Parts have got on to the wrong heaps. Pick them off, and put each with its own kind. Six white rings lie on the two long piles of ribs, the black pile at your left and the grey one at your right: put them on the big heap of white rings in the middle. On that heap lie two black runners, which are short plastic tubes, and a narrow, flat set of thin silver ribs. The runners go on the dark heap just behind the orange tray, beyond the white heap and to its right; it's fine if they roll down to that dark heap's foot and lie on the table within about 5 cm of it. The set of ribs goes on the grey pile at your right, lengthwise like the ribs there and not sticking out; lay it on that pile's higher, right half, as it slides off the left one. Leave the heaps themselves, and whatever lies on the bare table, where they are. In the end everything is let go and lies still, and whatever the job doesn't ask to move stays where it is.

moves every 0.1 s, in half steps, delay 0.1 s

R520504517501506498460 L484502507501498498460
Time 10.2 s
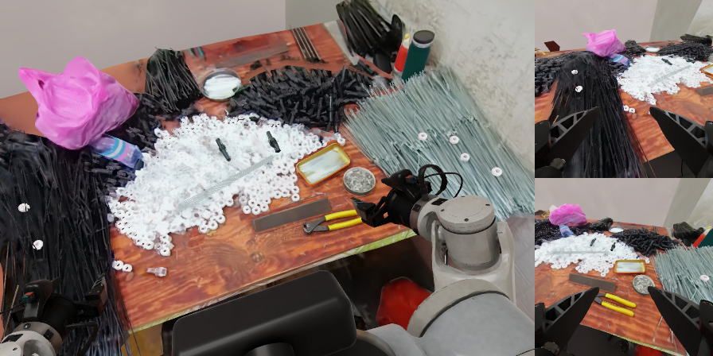C556 R549681361459559569585497553083e569669244 L402682316496559581600500505083e450668205

R539510536500510496460 L468504511499498497460
R563514558500516493472 L451506515499496497472
R577516570500520493491 L444506519500496496490
R584518577500522493500 L434510523501496494500
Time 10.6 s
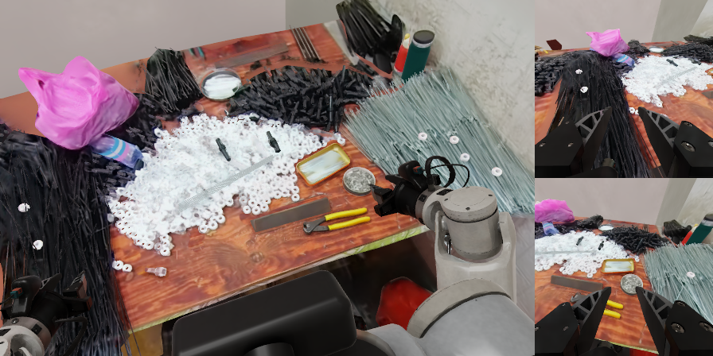C556 R558683369467561572589495545042e571670250 L395683318496559580600498507043e445669209

R587520579501522491500 L423510526500494496500
R589520580501522491500 L421512526499492494500
R587520579500522493500e492506575 L421512526500494493500
R587520579501522494500e488504577 L424516524500494493500
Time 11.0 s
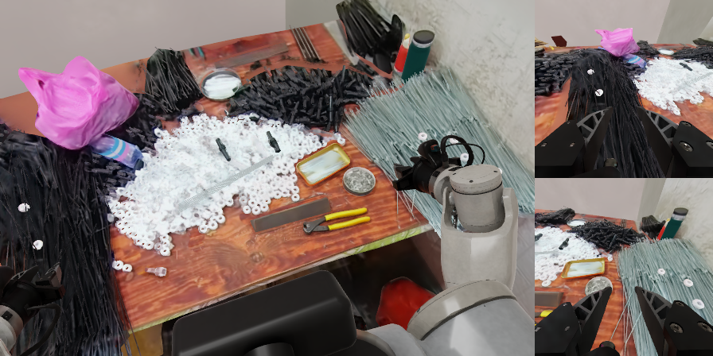C556 R576688385483563576594488531041e572671264 L380685324495560580599494510041e435670217

R582520581501522494500 L425518522501494494500
R580526572500522493500 L440522522500496496500
R569528568501518494500 L448526520499496494500
R547538545500512496500 L468528513
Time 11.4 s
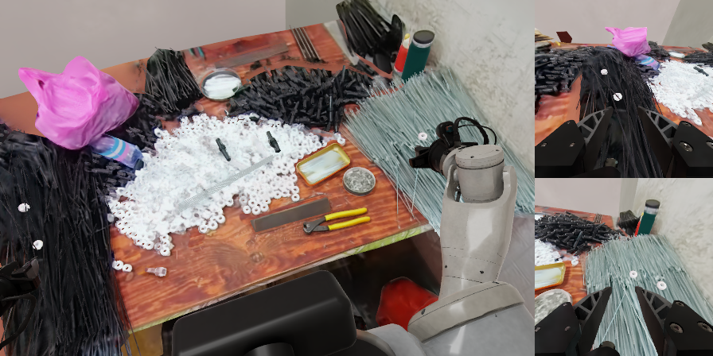C556 R594693401499563578597483515041e571671278 L366689328494560580599490514041e426669224

R527542526499508497500 L485530505
R512528512 L496520502
R500508504 L499506502
hold
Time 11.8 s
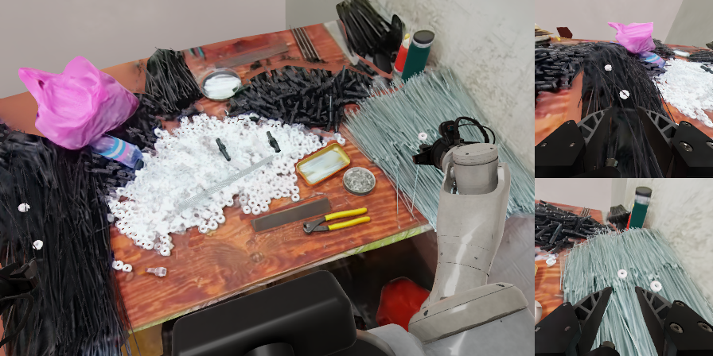C556 R599699406504563578598481510041e569670284 L363693329495560580598489515041e424668227

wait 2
R498504518 L497504520
R497508536 L495510539
R495512551 L495514551
R496516556 L493516554
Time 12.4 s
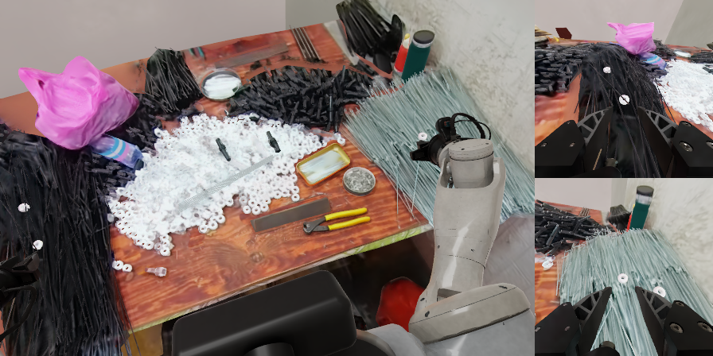C556 R598700410504563578598481510041e569669288 L362695335494560580598489515041e423668231

R497522550 L493522550
R501526540 L495528542
R503526523 L500532523
R504524509 L504528509
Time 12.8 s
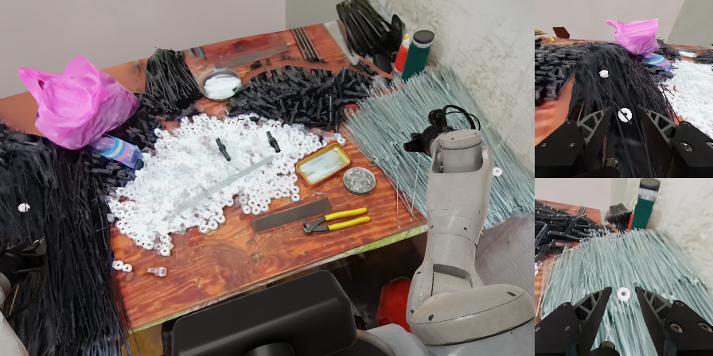C556 R598705420504562578598481510041e568666296 L361699344494560580598490515041e422667239

R503514502 L502516501
R503504499 L502506501
L500504500
L501504498
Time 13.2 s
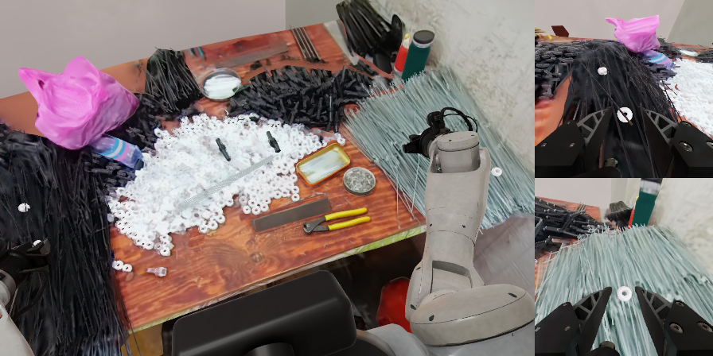C556 R598708420504563578598481511041e568665297 L361701345494560580598489515041e422668240

L503504499
L503504499
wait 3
R502500501500500500468 L501500498500500500468
R500500500500500500468 L501500498500500500468
R500500500500500500482 L497502498500498500481
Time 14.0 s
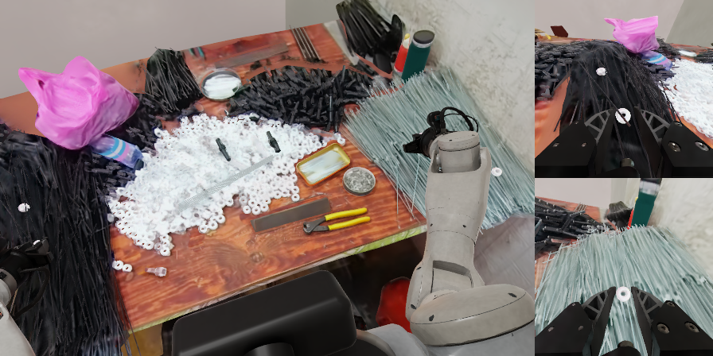C556 R598707420504563578598481510024e568665297 L361701345495559580598489514025e422668240

R499500502500500500490 L497502498500498500489
R499502502500500500490 L497500498500498500489
R500500500500500500490 L497500498500500500489
R498478499 L497486498
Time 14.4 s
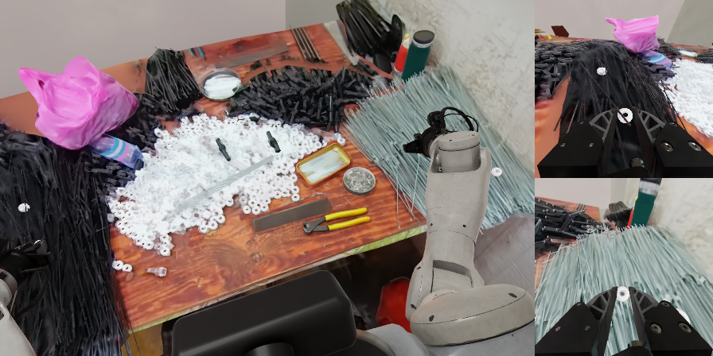C556 R598707420504563578598481510020e568665297 L361701345494559580598489515021e422668240

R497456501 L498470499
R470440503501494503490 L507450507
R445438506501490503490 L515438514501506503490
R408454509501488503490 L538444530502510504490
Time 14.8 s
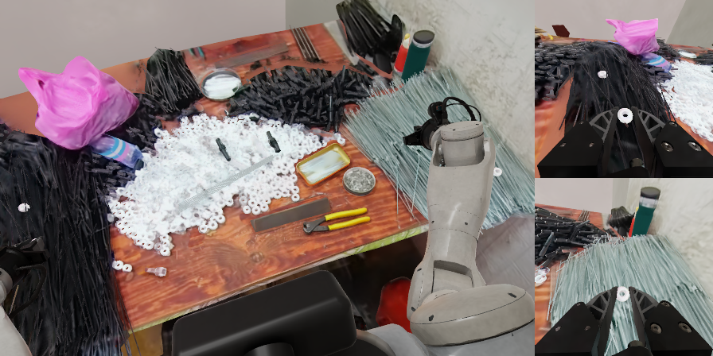C556 R594698421501563578598483512020e568665297 L362696345495561579598489515021e422668240

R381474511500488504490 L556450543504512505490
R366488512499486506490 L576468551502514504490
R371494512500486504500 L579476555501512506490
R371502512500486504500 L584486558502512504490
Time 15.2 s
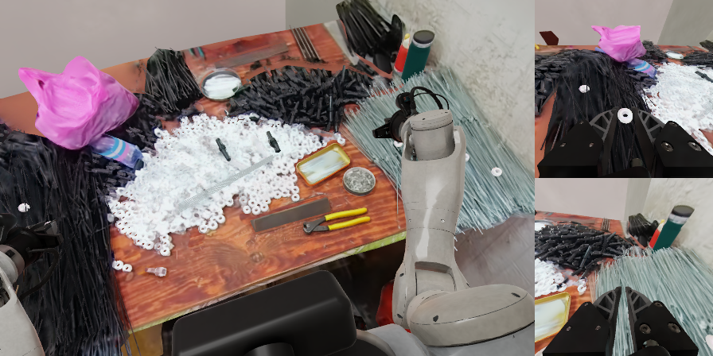C556 R574694422493563577597486520009e562666298 L372690351499561579599491508021e422667241

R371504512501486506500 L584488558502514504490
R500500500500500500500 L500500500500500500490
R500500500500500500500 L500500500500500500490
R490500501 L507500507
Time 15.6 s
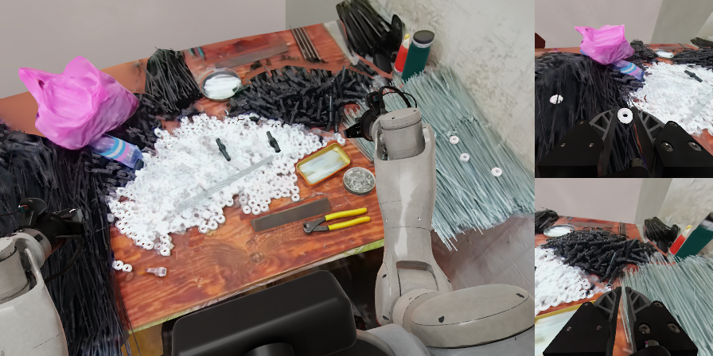C556 R557694424487563577596488526009e555667299 L382690358502562579600493503021e425669245

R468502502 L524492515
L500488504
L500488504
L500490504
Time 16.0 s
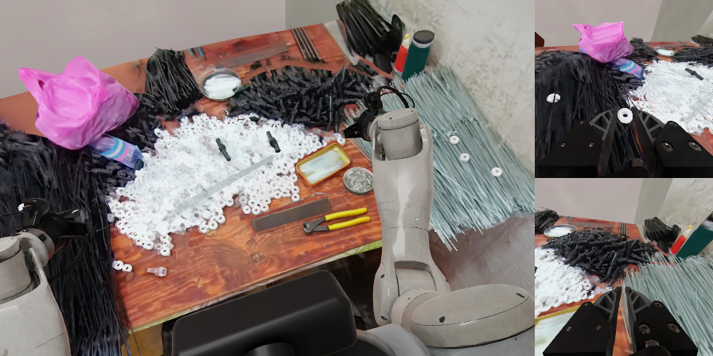C556 R554694424486563576596489527009e555667299 L385691359502562578600493502021e426669245

L500490504
L500492504
L501494503
hold
hold
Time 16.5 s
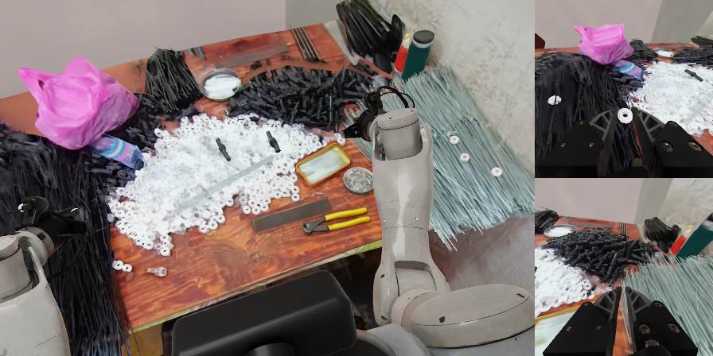C556 R554694424486563576596489527009e555667299 L384690359502561579600493502021e426669245

hold
hold
R501480498500500500532 L510486506
R501460498500500500532 L519474511
R514446492501500498518 L547480531501506503490
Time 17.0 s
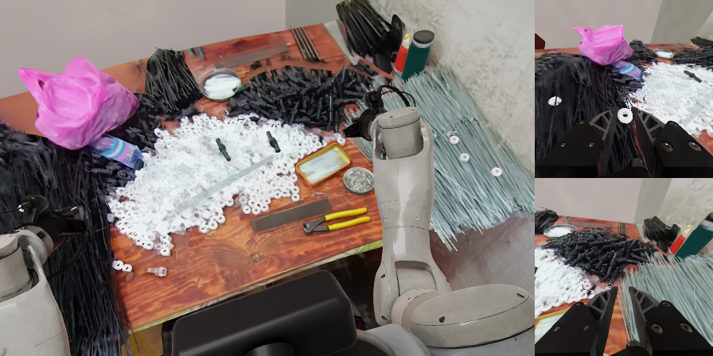C556 R555692424486563576596489526029e556667299 L385688360502561579600493502021e426669246

R526444481502502497500 L566494545501510503490
R551474463500504496500 L586506555501514503490
R566504449500504496500 L592512561500514504490
R576530445499504494500e514520450 L600524563500516504490
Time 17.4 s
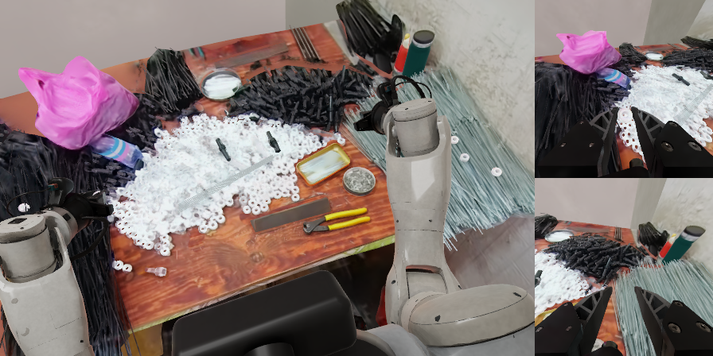C556 R562684419489563577596486524040e560667296 L399687370507561579600496495021e429669251

R570536447499504494500e504518451 L598528562500516504490
R565544448 L586550555500516504490
R564548450499504497500 L577564550500516504490e538500533
R552552457498504496500 L547580527496510502490e531502522
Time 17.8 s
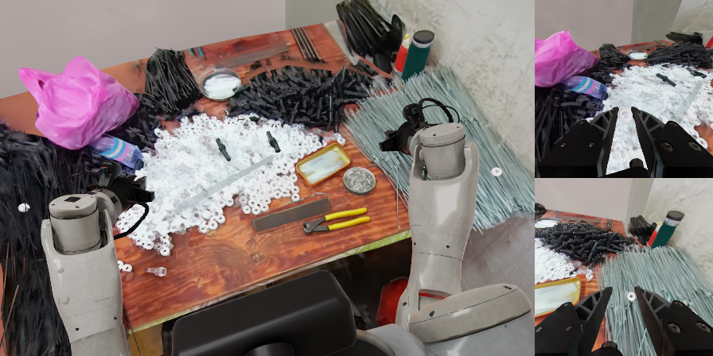C556 R577691409494563577596483522040e563671287 L418694382514560579599500483021e435669258

R540552466498504496500 L528578515498508499490
R520550479 L507566504
R507548488e480506490 L506550501
R499528494e483504497 L504526500
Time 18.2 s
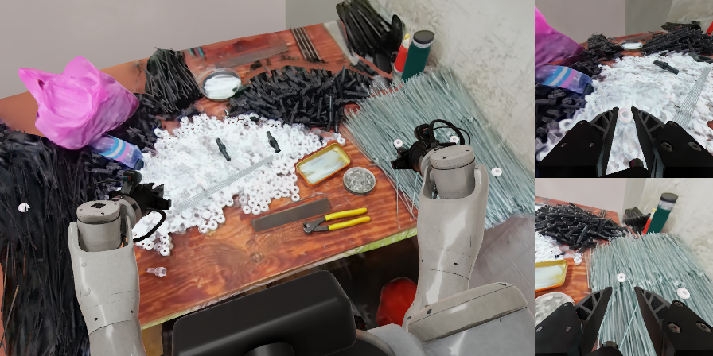C556 R584701404497563577596480520040e563672281 L423708385517561578598500478021e439669261

R497510498 L503510499
hold
hold
hold
R496502507 L502508501500500500520
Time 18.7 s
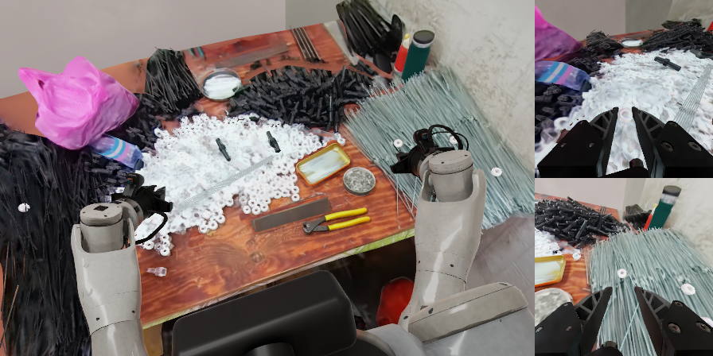C556 R584703403497564577596481520040e561672281 L423710385517561577598500478021e439669261

R495504516 L502516501500500500520
R495506523 L501512498500500500514
R496506526
R495508527 L500472500
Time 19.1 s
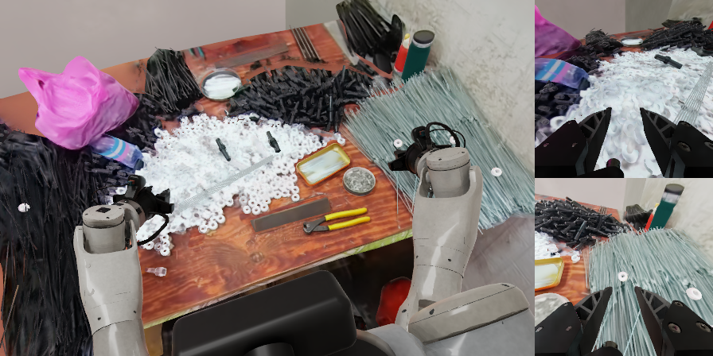C556 R584704406496564577596482520040e561672283 L423712385517561577598500478039e439669261

R494508529 L498444499
R495508532 L478418494500492500500
R496510530 L459406487498484499500
R497512528 L427420474499482497500
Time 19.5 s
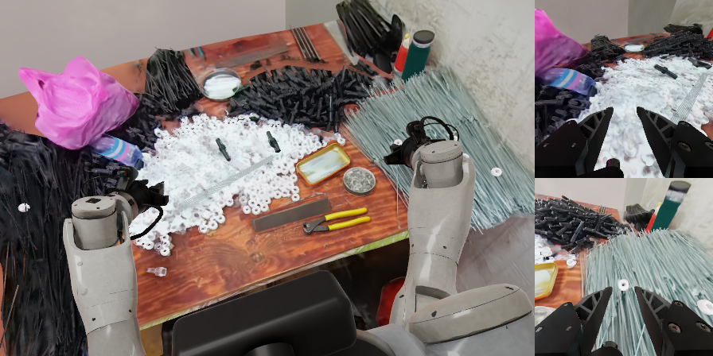C556 R582706412496564577596482520040e560670289 L421700384514562577598499483040e438669261

R496514526 L403442464499482497500
R498514522 L388468457498480496500
R500516516 L391480456499482497500
R503516511 L389492455498482496500
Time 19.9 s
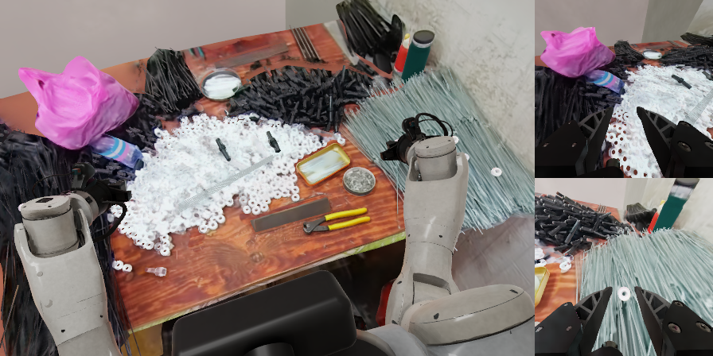C556 R582709417496564577596482520040e560669293 L401689377505562578600496496040e432668259

R503516507 L387500454496482495500e475492494
R502512504 L387502454496480495500e475490499
R502510501 L386498456498480496500
R503506499 L387500454498482496500
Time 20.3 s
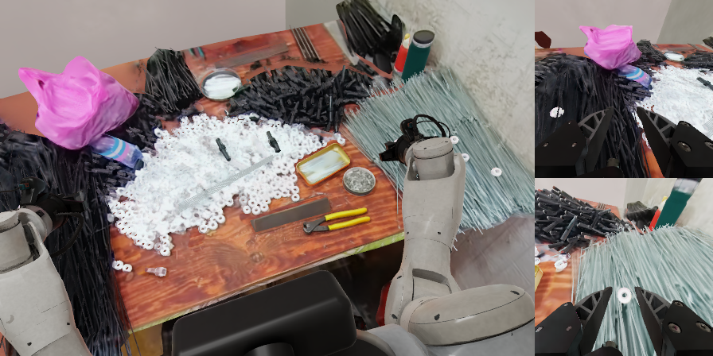C556 R582712419496564577596481520040e560668295 L377689367497564577599493510040e425666257

R504506498 L389502455499482494500
R504504498 L394508459496482495500
R504504498 L402514461496484495500
R502504497 L432526473498488496500
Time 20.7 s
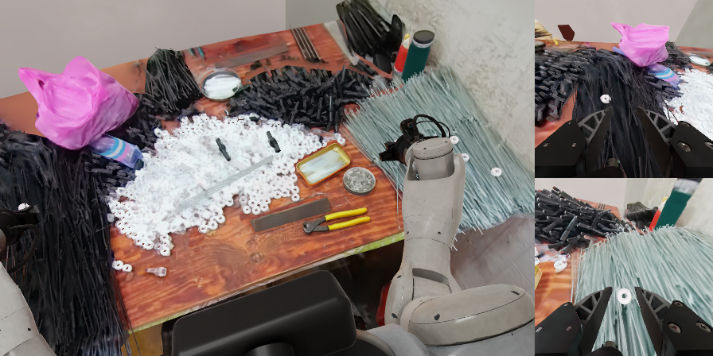C556 R582712419496563577596481520040e560668295 L354689358489565575597491523040e418662257

R502504497 L459538482499492497500
R504504498 L485526493
R501504498 L495508497
R501504498
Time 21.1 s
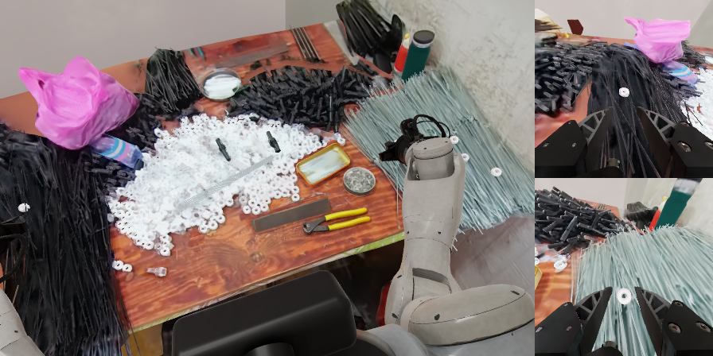C556 R582712419496563577596481520040e560668295 L347695355486566574595489528040e415660257

R501504498
R501504498
R501504498
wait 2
R501500498500502500470 L498502508
R501498498500502500470 L495504516
R495500497500500500483 L496506521
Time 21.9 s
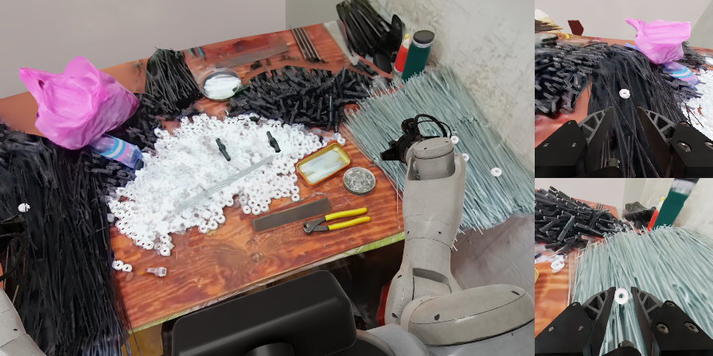C556 R583711419498563577596481519024e560668295 L346694356486566574595489528040e415659258

R494502499500498500491 L497510524
R494500499500498500491 L496510526
R496500500500498500491 L497512528
R494478501 L497512528
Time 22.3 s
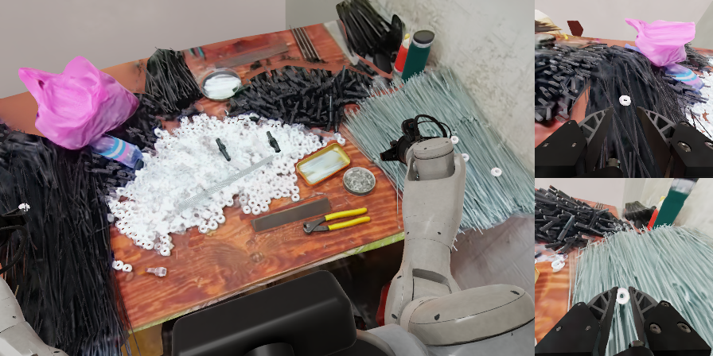C556 R583712419498563577596481519020e560668295 L345695361486566574595489528040e414657262

R494458501 L497514528
R472436507502496501490 L498516527
R447428510502492504490 L499518525
R411442516503488507490 L500520519
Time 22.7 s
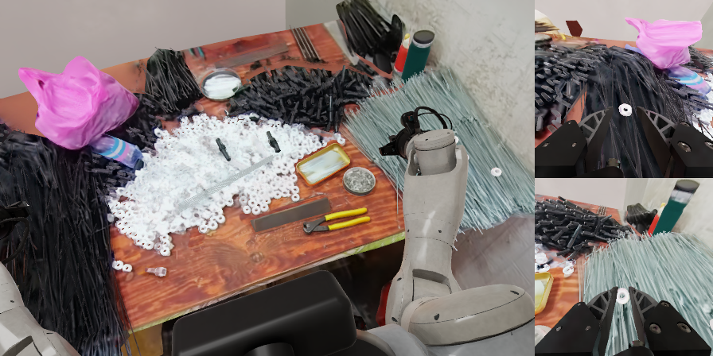C556 R579704418495565576596483521020e559668295 L343698367486565574595489528040e412652268

R385458519503488507490 L502520515
R371476519501488506490 L504520509
R372484522501488506490 L506520506
R370490521502486508490 L505518503
